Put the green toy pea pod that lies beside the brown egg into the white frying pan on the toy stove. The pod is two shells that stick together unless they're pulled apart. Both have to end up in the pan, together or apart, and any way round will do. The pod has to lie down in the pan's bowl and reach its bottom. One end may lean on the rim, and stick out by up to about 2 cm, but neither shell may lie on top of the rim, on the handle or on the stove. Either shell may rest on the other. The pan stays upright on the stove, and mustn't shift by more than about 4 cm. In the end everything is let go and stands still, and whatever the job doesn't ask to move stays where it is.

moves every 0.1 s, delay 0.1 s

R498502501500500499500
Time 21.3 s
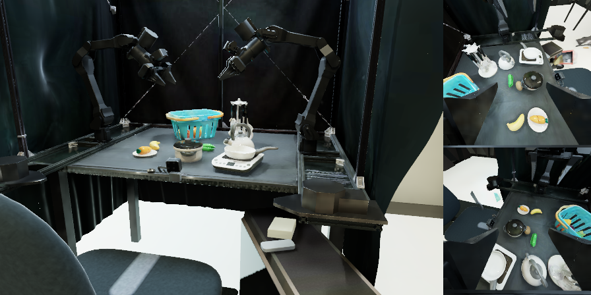C514 R498513559424564495493500600087 L447520577572566478468503405086

R493508503499502496500
R487517506499503491500
R481528510498505486500
R477537514497507483500
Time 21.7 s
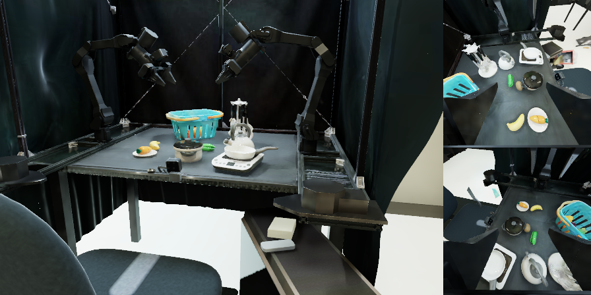C514 R494518561429571496496501600087 L447520577572566478468503405086

R475544517497508480500
R476551519497509478500
R479555520496510477500
R483560522496511476500
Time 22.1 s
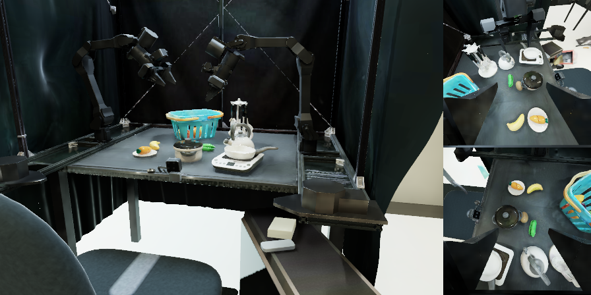C514 R484540568456590500510504599087 L447520577572566478468503405086

R487563523496511476500
R492559521496510478500
R496556519496509479500
R500550517497508482500
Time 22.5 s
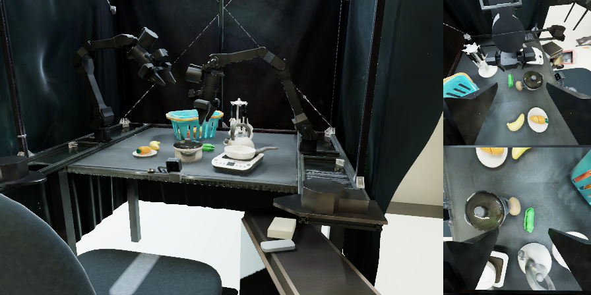C514 R481564577488599501525503597087 L447520577572566478468503405086

R502541514498507485500
R503531510498505489500
R501518506499503493500
R500506503500502498500
